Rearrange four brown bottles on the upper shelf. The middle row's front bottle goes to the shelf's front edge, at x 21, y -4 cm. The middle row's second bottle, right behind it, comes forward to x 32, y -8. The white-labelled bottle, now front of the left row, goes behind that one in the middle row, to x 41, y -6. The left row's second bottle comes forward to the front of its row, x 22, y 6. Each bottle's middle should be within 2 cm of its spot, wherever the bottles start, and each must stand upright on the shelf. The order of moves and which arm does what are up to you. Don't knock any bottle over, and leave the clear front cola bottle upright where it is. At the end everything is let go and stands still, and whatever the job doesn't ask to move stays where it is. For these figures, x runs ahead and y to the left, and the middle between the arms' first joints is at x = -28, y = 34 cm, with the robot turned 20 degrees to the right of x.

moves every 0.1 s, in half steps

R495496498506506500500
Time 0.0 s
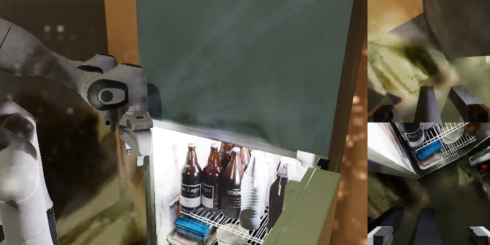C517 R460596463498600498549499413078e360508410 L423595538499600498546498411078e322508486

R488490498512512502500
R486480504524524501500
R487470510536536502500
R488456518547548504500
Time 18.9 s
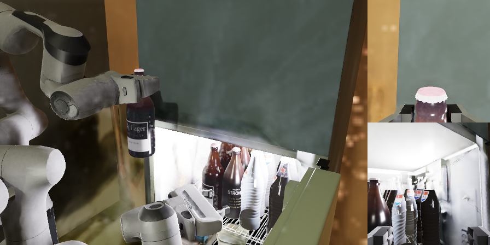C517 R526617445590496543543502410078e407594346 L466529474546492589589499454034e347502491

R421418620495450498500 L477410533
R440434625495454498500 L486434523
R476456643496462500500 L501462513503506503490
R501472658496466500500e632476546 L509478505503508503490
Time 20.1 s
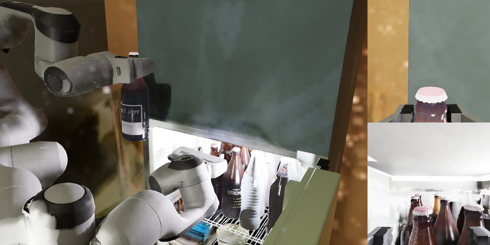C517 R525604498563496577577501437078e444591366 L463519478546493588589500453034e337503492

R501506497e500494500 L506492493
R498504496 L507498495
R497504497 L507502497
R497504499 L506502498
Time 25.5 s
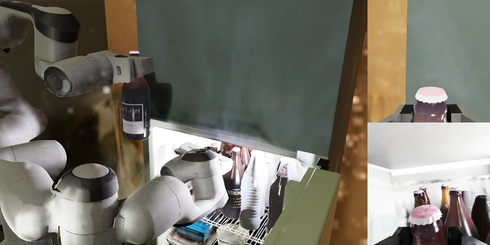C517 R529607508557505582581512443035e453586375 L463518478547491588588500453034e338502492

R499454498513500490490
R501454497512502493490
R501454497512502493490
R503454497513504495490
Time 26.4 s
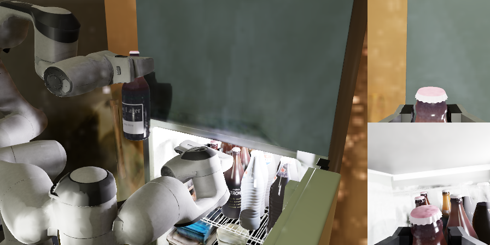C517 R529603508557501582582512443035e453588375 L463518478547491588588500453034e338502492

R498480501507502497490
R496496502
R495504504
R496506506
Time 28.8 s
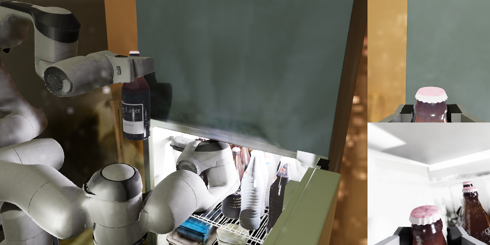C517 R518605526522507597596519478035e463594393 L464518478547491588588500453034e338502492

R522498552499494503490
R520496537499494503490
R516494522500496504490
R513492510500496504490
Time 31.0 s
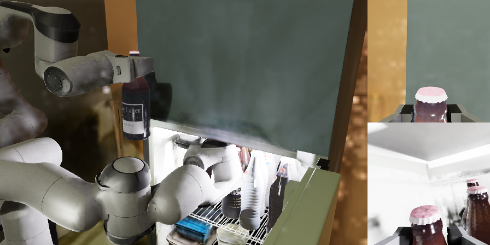C517 R521606533519508598596520480035e466594402 L463518478547491588588500453034e338502492

R498546505492500501490
R498542505494500500540
R498542505494500500540
R498542505494500500540
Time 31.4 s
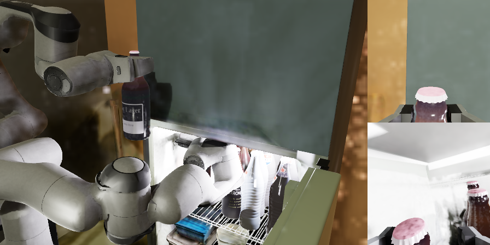C517 R521604533519507598596521480067e466594402 L463518478547491588588500453034e338502492

R498554505491500499521
R497564503489500500500
R497564503489500500500
R500550504490500498500
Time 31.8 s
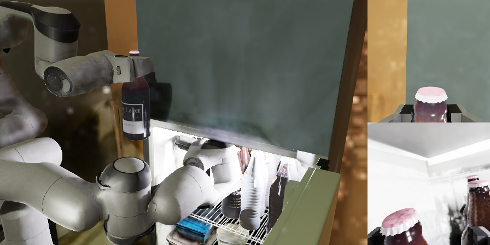C517 R521609533518510598595522480078e466594402 L463518478547491588588500453034e338502492

R502528504494500496500
R500508494498500494500
R497498484500500494500
R490490467501500491500
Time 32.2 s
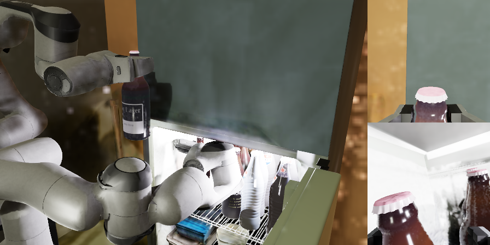C517 R521612533519511598596521479078e466595402 L463518478547491588588500453034e338502492

R486484452500498489500
R478478431501498487500
R469472416503498486500
R467474401503504488500
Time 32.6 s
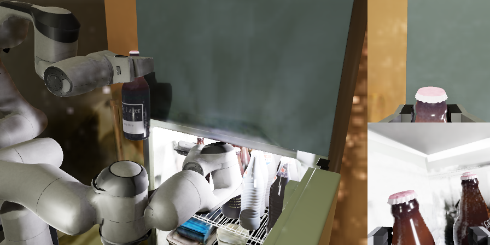C517 R520611528519511598596518479078e465595398 L463518478547491588588500453034e338502492

R466478393504510490500
R476482393505522491500
R488488394507532491500
R503488403504538483500
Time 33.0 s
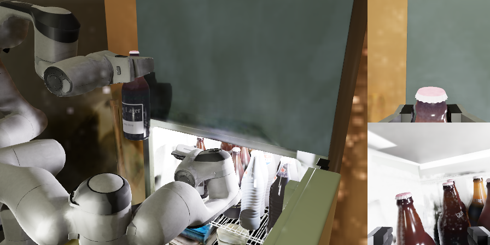C517 R522609511531507595594515468078e457595382 L463518478547491588588500453034e338502492

R512484410502540473500
R524482423500542470500
R530480433501544471500
R537486448500542478500
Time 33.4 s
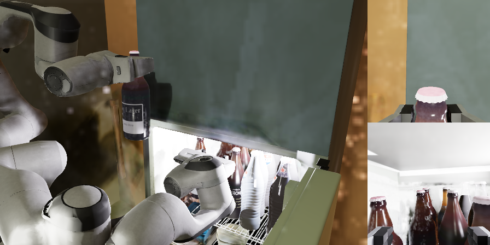C517 R529607500553500585585505447078e449596372 L463518478547491588588500453034e338502492

R539490458500540485500
R531494470498532490500
R524496479498524494500
R507496486497514497500
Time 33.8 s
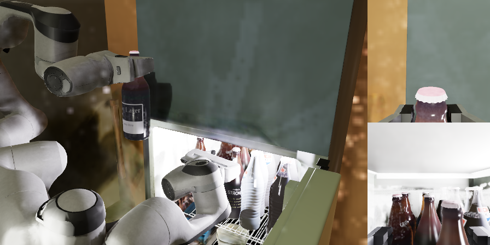C517 R537606496567496574574502433078e447596370 L463518478547491588588500453034e338502492

R495494489495506498500
R486494493493502499500
R484494494493502499500
R484496494494500500500
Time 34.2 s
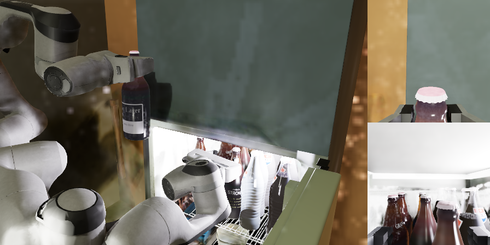C517 R538606496568495573573501432078e447596370 L463518478547491588588500453034e338502492

R482496494
R484496492
R488496492
R492498492
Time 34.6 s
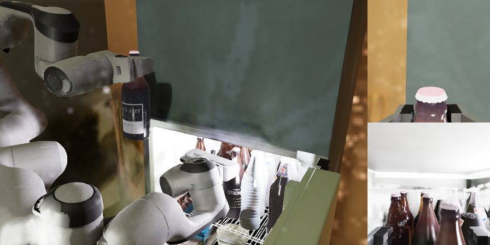C517 R536606495568497573573500432078e447592369 L463518478547491588588500453034e338502492

R498500494
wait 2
R502500504
R502500506
R502498506
R502498506
R502498506
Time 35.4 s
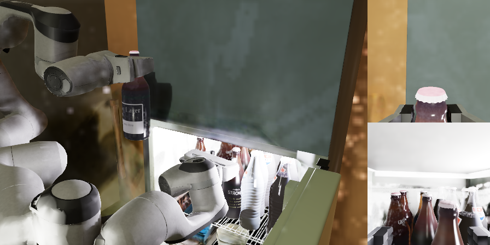C517 R535606494568498573573499432078e446591368 L463518478547491588588500453034e338502492

R502498506
R502500504
R502500504
hold
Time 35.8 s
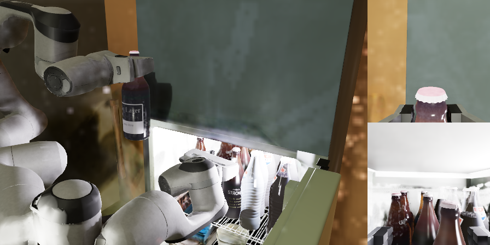C517 R535606495568498573573500432078e447591368 L463518478547491588588500453034e338502492

hold
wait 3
R504500498
R504498498
R504498498
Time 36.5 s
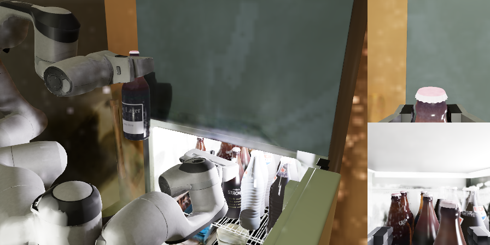C517 R535606495568498573573501432078e447592368 L463518478547491588588500453034e338502492

hold
hold
hold
hold
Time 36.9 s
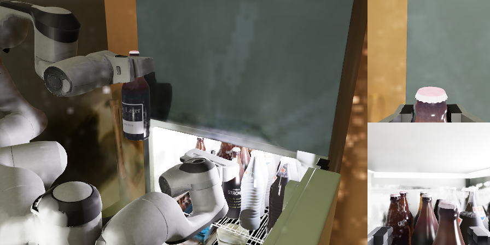C517 R536606495569498573573501431078e447592368 L463518478547491588588500453034e338502492

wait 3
R507502497499506498500
R517502493499510498500
R533500497497518499500
R546502502496524502500
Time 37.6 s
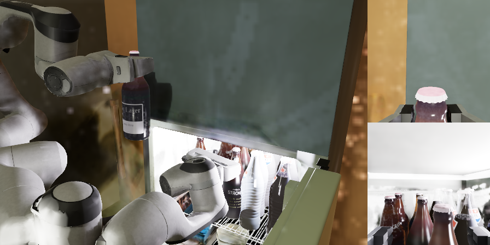C517 R539605494572496569569501428078e447592369 L463518478547491588588500453034e338502492

R552506515495524504500e531442526
R551510524492522508500e537430536
R544510523490516507500
R539506516487510505500
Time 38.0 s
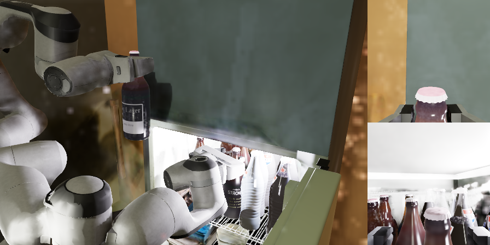C517 R545605498578496562562503422078e451591372 L463518478547491588588500453034e338502492

R528504504488506503500
R518502492488504503500
R511504489491504504500
R506504489492504506500
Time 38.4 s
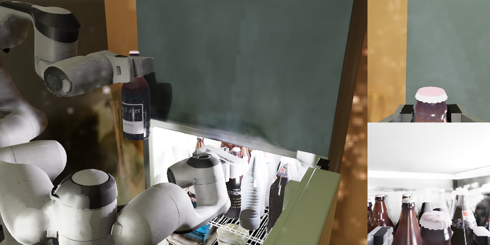C517 R548605498579497561561501421078e453589375 L463518478547491588588500453034e338502492

R502504490493504505500
R501504491493502503500
R501500493492502501500
R500496496494502500500
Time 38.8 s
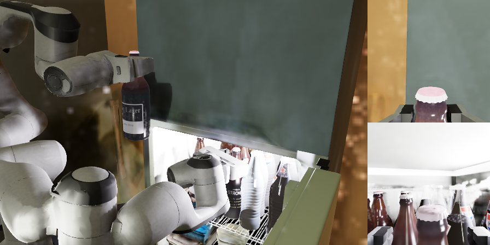C517 R548607498580500560560502420078e453587374 L463518478547491588588500453034e338502492

R498490496
R497490499
R496492500
R497496499
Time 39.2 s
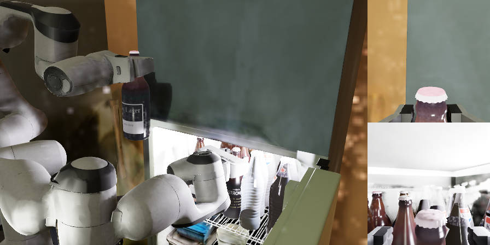C517 R548605497580501560560500420078e453583375 L463518478547491588588500453034e338502492

hold
hold
hold
hold
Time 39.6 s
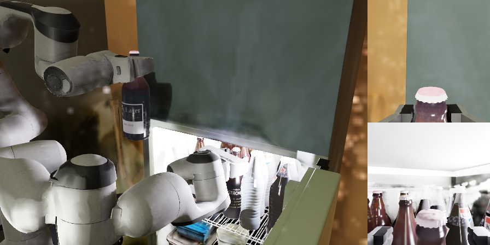C517 R548606497580501560560500420078e453581375 L463518478547491588588500453034e338502492

hold
hold
hold
R500500500502500499460
R500500500502500499460
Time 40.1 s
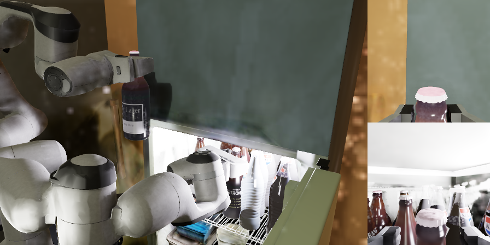C517 R548606497580501560560500420051e453581375 L463518478547491588588500453034e338502492

R500500500502500499460
R500500500502500499460
R500500500502500499473
R500500500502500499473
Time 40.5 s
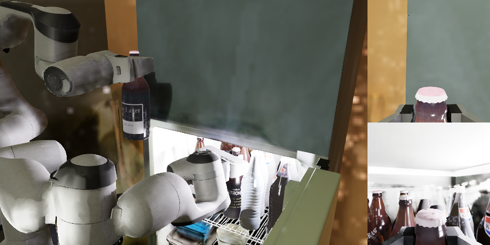C517 R548606497580501560560500420028e453582375 L463518478547491588588500453034e338502492

R500500500502500499473
R500476500504500494490
R500454500509500490490
R500454500509500490490
R500454500507500491490
R500454500507500491490
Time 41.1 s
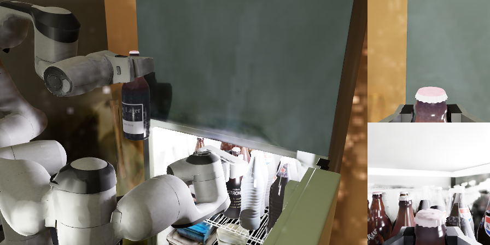C517 R548605497580500560560501420028e453583374 L463518478547491588588500453034e338502492

R500456500504500490490
R500456500504500490490
R500456500504500490490
R500456500504500490490
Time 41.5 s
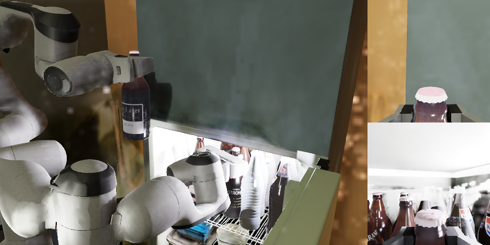C517 R548605498580499560560501420028e453584374 L463518478547491588588500453034e338502492

R499456498503500492490
R501460497501500493490
R499472498
R499486498
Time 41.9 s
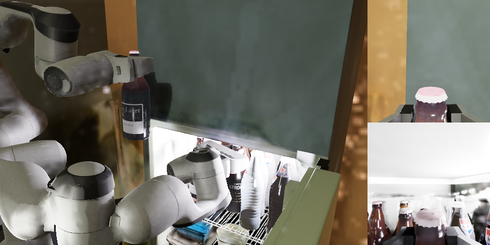C517 R548600497580495560560501420028e452585374 L463518478547491588588500453034e338502492

hold
R500506500
R501506502
R501506502
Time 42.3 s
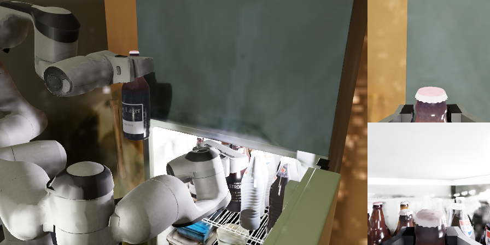C517 R548599497580494560560501420028e452585373 L463518478547491588588500453034e338502492

R491506504498498501490
R483504507498494501490
R462500514500488500490
R444498517504482498490
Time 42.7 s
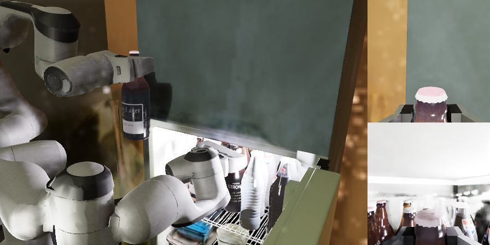C517 R546600499578495562562499422028e452585373 L463518478547491588588500453034e338502492

R417496515504468500490
R397494509507458501490
R386492496506446508490
R382490487505442513490
